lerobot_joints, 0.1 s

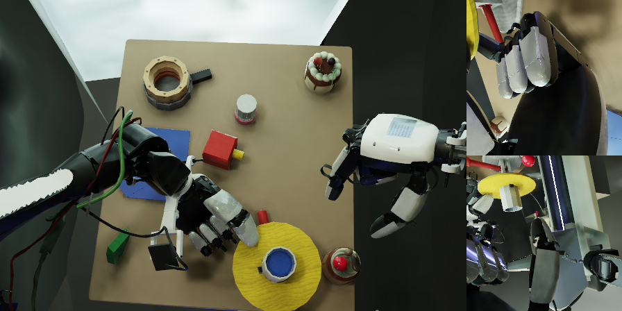R joints -13 -41 68 -100 53 60, 334 -171 177, -74 60 -31, -65 -75 10, 58, tips 42 115 68, 46 32 75, 22 75 5, 35 74 -9, 46 75 -28. L joints 25 -82 77 -27 56 -21, 302 -40 66, -5 -100 3, 0 -3 -100, 3, tips 40 -88 68, 38 -57 70, 22 -73 14, 36 -74 -2, 50 -73 -16. Camera 174 10 870, 31 -1 -95, 5 -100 3
{"right_j1.pos": -13.3, "right_j2.pos": -41.3, "right_j3.pos": 67.7, "right_j4.pos": -100.3, "right_j5.pos": 52.7, "right_j6.pos": 59.5, "right_grip.pos": 62, "right_thumb_x.pos": 41.5, "right_thumb_y.pos": 115.0, "right_thumb_z.pos": 67.9, "right_index_x.pos": 45.5, "right_index_y.pos": 31.9, "right_index_z.pos": 75.0, "right_middle_x.pos": 21.8, "right_middle_y.pos": 74.6, "right_middle_z.pos": 5.1, "right_ring_x.pos": 35.0, "right_ring_y.pos": 74.5, "right_ring_z.pos": -8.8, "right_little_x.pos": 46.2, "right_little_y.pos": 74.6, "right_little_z.pos": -28.1, "left_j1.pos": 25.3, "left_j2.pos": -81.8, "left_j3.pos": 76.9, "left_j4.pos": -26.6, "left_j5.pos": 55.8, "left_j6.pos": -20.7, "left_grip.pos": 3, "left_thumb_x.pos": 40.0, "left_thumb_y.pos": -88.0, "left_thumb_z.pos": 67.8, "left_index_x.pos": 38.1, "left_index_y.pos": -57.4, "left_index_z.pos": 69.6, "left_middle_x.pos": 21.9, "left_middle_y.pos": -73.2, "left_middle_z.pos": 13.8, "left_ring_x.pos": 35.5, "left_ring_y.pos": -74.0, "left_ring_z.pos": -1.8, "left_little_x.pos": 50.4, "left_little_y.pos": -73.1, "left_little_z.pos": -16.1}

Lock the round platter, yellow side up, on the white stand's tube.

{"right_j1.pos": -15.3, "right_j2.pos": -47.7, "right_j3.pos": 66.7, "right_j4.pos": -97.4, "right_j5.pos": 56.0, "right_j6.pos": 52.6, "right_grip.pos": 69, "right_thumb_x.pos": 41.6, "right_thumb_y.pos": 114.3, "right_thumb_z.pos": 67.8, "right_index_x.pos": 45.6, "right_index_y.pos": 32.6, "right_index_z.pos": 74.9, "right_middle_x.pos": 21.8, "right_middle_y.pos": 74.6, "right_middle_z.pos": 5.1, "right_ring_x.pos": 35.0, "right_ring_y.pos": 74.5, "right_ring_z.pos": -8.8, "right_little_x.pos": 46.2, "right_little_y.pos": 74.6, "right_little_z.pos": -28.1, "left_j1.pos": 25.3, "left_j2.pos": -81.8, "left_j3.pos": 76.9, "left_j4.pos": -26.6, "left_j5.pos": 55.8, "left_j6.pos": -20.7, "left_grip.pos": 0, "left_thumb_x.pos": 40.0, "left_thumb_y.pos": -88.1, "left_thumb_z.pos": 67.8, "left_index_x.pos": 38.2, "left_index_y.pos": -56.7, "left_index_z.pos": 69.9, "left_middle_x.pos": 21.9, "left_middle_y.pos": -73.2, "left_middle_z.pos": 13.8, "left_ring_x.pos": 35.5, "left_ring_y.pos": -74.0, "left_ring_z.pos": -1.8, "left_little_x.pos": 50.4, "left_little_y.pos": -73.1, "left_little_z.pos": -16.1}
